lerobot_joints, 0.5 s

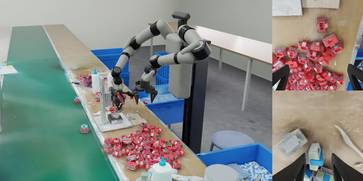R joints -48 42 -75 -88 -62 -38 -52, 368 -165 22, 1 -7 -100, 1 100 -7, 39. L joints -55 73 -75 -141 -8 59 -56, 314 181 187, 4 2 -100, -100 1 -4, 90. Camera 940 1687 853, -33 -88 -34, -93 36 0
{"right_j1.pos": -47.8, "right_j2.pos": 42.3, "right_j3.pos": -74.7, "right_j4.pos": -88.4, "right_j5.pos": -62.2, "right_j6.pos": -37.7, "right_j7.pos": -51.8, "right_grip.pos": 43, "left_j1.pos": -54.5, "left_j2.pos": 72.9, "left_j3.pos": -74.9, "left_j4.pos": -141.1, "left_j5.pos": -7.7, "left_j6.pos": 58.5, "left_j7.pos": -56.4, "left_grip.pos": 100}

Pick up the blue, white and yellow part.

{"right_j1.pos": -47.5, "right_j2.pos": 42.7, "right_j3.pos": -76.2, "right_j4.pos": -91.9, "right_j5.pos": -63.5, "right_j6.pos": -32.6, "right_j7.pos": -53.0, "right_grip.pos": 37, "left_j1.pos": -54.5, "left_j2.pos": 72.9, "left_j3.pos": -74.9, "left_j4.pos": -141.1, "left_j5.pos": -7.7, "left_j6.pos": 58.5, "left_j7.pos": -56.4, "left_grip.pos": 99}
